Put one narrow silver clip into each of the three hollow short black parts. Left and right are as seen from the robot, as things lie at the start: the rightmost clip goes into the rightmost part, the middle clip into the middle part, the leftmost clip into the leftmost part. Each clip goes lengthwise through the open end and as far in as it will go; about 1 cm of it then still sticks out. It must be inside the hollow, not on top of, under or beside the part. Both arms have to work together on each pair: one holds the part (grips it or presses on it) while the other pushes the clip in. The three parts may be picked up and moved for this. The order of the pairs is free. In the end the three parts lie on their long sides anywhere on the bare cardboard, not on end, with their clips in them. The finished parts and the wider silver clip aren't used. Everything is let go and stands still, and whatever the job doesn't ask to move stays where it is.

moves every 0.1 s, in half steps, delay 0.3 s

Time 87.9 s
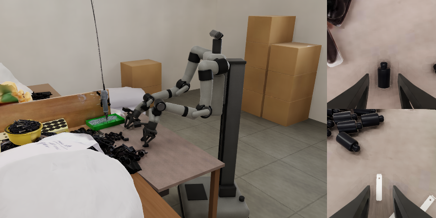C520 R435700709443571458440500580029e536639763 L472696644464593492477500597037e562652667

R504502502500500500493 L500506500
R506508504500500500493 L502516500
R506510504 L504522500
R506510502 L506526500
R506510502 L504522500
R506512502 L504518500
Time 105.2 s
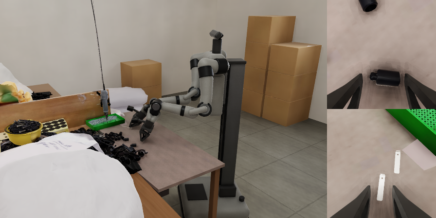C520 R440700717429571503504499600028e553645731 L466701667463593508519500598054e560645653

L500498500500500500485
L498498500500500500491
L498496500500500500491
L498498500500500500491
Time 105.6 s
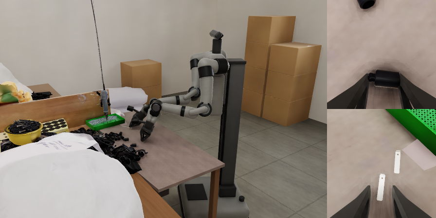C520 R440700717429571503504499600028e553645731 L466702667463593508520500598037e560645653

L500494500500514500490
L500492500500530500490
L502490494500536500490
L499488488498536500490
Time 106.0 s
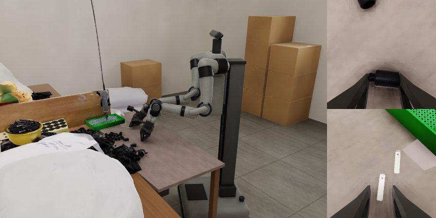C520 R440700717429571503504499600028e553645731 L466702667463593509521500598037e560644652

L497486488496536502490
L494482490498536502490
L495484488498534502490
L493488488498534502490
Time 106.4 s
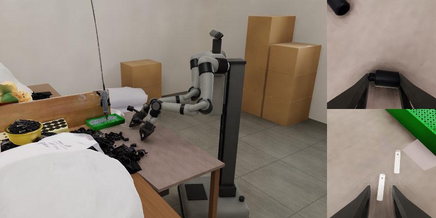C520 R440700717429571503504499600028e553645731 L467702669467593518542498591037e559636642

L492492490498536502490
L494496492498536502490
L494498492498536502490
L496498496498536500490
